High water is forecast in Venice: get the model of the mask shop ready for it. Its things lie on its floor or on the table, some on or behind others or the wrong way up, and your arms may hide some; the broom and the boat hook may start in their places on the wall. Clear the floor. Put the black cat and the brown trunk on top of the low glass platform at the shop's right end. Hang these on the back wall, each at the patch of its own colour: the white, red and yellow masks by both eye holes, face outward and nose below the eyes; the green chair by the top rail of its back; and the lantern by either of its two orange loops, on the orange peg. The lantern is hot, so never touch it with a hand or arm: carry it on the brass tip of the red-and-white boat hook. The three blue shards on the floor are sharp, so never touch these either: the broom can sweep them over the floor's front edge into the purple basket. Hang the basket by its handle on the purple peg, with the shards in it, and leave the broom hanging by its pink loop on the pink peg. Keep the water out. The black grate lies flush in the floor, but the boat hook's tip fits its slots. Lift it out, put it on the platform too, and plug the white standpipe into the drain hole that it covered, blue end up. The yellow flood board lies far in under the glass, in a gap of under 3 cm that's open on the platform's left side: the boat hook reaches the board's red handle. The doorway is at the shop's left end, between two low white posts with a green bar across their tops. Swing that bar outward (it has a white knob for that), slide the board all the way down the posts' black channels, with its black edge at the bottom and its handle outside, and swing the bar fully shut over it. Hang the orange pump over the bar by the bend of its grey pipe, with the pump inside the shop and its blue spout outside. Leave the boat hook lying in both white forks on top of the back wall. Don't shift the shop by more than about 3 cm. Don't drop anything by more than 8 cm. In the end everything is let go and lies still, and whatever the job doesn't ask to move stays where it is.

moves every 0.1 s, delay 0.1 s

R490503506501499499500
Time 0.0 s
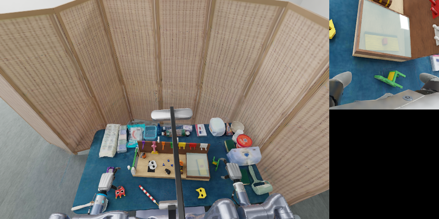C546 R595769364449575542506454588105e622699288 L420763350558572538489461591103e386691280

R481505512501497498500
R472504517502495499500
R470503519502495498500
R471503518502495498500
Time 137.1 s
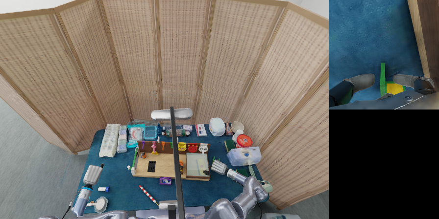C546 R596803379511597521411500546028e611711312 L390749355496590544527459587063e388673274

R500500499500500500475
R500500499500500500475
hold
hold
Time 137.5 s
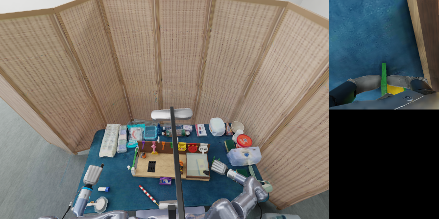C546 R596803378511597521411500546006e611711312 L390749355496590544527459587063e388673274

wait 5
R500493500
R500485500
R501480499498502503499
R500478497496504505499
R498483484494506509499
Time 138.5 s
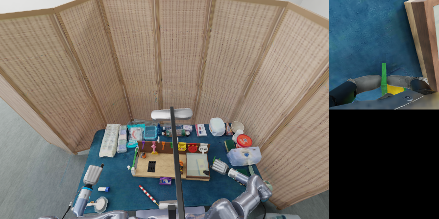C546 R596797377509598518412499548006e614705311 L390749355496590544527459587063e388673274

R496487473491507513499
R495493466491507514499
R494495466492507513499
R494497475494505510499
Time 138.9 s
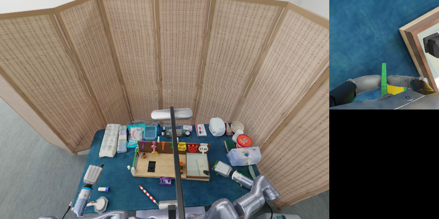C546 R595793365493600506418491556006e617698307 L390749355496590544527459587063e388673274

R493496477494505510499
R490496471492506512499
R493498477494505509499
R491496478493505510499
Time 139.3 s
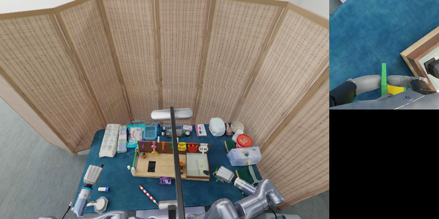C546 R592792354478598496424485564006e619697303 L390749355496590544527459587063e388673274

R486494473491507513499
R492497482494504508499
R491496484494504509499
R487493479492506513499
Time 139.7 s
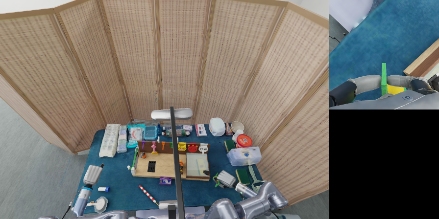C546 R588790345464593488432483571006e620696300 L390749355496590544527459587063e388673274

R484492475489508515499
R484491478489508515499
R484491482490507515499
R485491483490507515499
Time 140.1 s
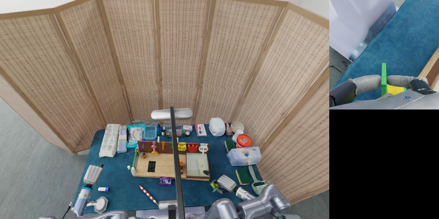C546 R582787336444580479443482580006e621695297 L390749355496590544527459587063e388673274

R485490485489507514499
R486491487489507514499
R488492490489507514499
R488493491489507515499
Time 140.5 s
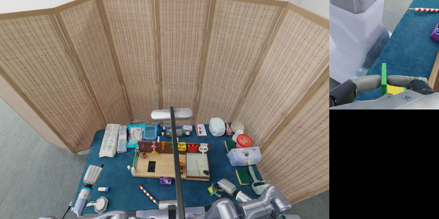C546 R576783329427563473455486588006e622695295 L390749355496590544527459587063e388673274

R489495492490507515499
R491497493490507514499
R494503496490507513499
R496508498491506512499
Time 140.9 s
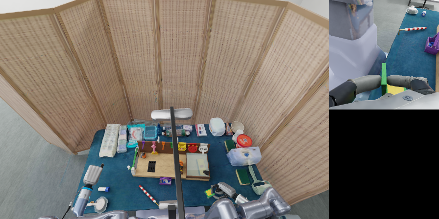C546 R572781326413541472467494594006e621699294 L390749355496590544527459587063e388673274

R498512499493505509499
R499514499495504507499
R500509500497502504499
R500508500
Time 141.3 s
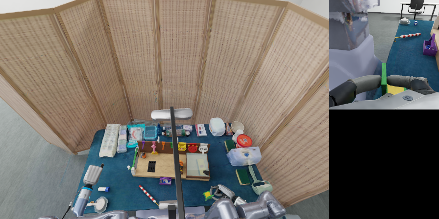C546 R571785325407527475474500596006e620706293 L390749355496590544527459587063e388673274

R500508501
R499509501
R500505501
R500504501
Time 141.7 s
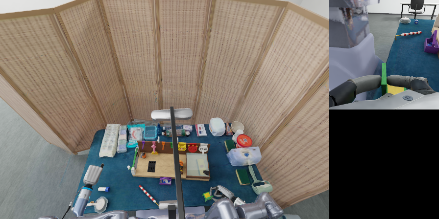C546 R571788325407526474474500596006e619710293 L390749355496590544527459587063e388673274

R500505502
R500507502
R500508501
R501507501
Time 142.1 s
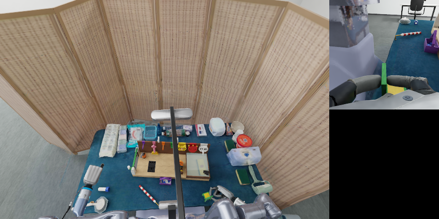C546 R571789325407525475474499596006e618712292 L390749355496590544527459587063e388673274

R501506500
R501506500
R501506500
R501506500
R501506500499500499516
R501506500499500499516
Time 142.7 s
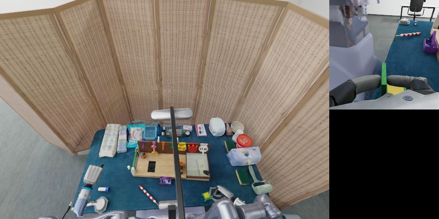C546 R570789325406525475474499597006e617713292 L390749355496590544527459587063e388673274

R501506500499500499507
hold
hold
hold
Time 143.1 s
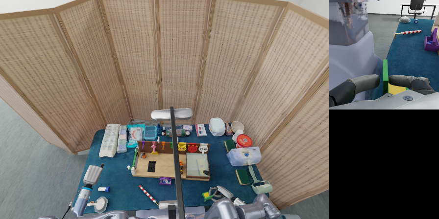C546 R571791325407526475474500596012e617714292 L390749355496590544527459587063e388673274

hold
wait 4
R510498502
R520495504
R521495505498504496500
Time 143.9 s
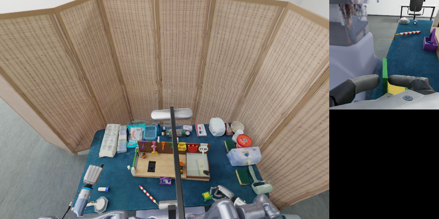C546 R573790326406525475474500597012e617713292 L390749355496590544527459587063e388673274

R516497505495507493500
R520497509492510491500
R525497514490511489500
R527499515490512488500
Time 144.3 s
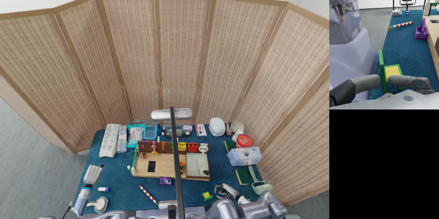C546 R582789329407533483486510598012e620703293 L390749355496590544527459587063e388673274

R526502515490512488500
R523504514489511488500
R521505514490511488500
R517506513490511488509
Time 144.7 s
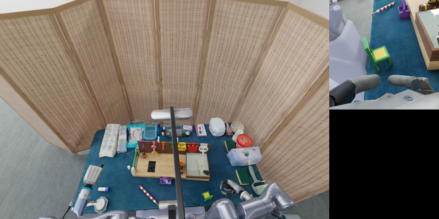C546 R592791336413549492505525597012e621688298 L390749355496590544527459587063e388673274

R514507511490512488509
R509507510490512489512
R506507509490512490510
R502507508490511489514
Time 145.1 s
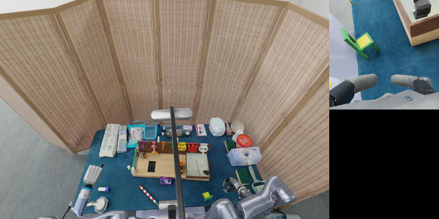C546 R598794340424565497526534590022e619680303 L390749355496590544527459587063e388673274

R499507506490511489511
R495506504490512489514
R493506503491512488511
R489505502491511487514
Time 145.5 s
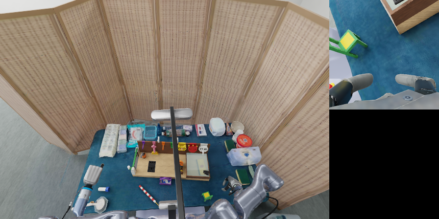C546 R598797343437578499546539580036e612679316 L390749355496590544527459587063e388673274

R488504500491510487511
R484502499491510487512
R482501499491509486509
R477499498491509486510
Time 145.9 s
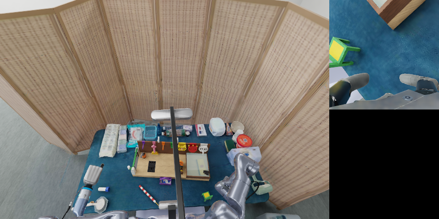C546 R594799343452587498563537568048e598683333 L390749355496590544527459587063e388673274

R476498498491509486508
R473496497492509486506
R472494496492510486500e452513513
R471492495492509487500e455515508
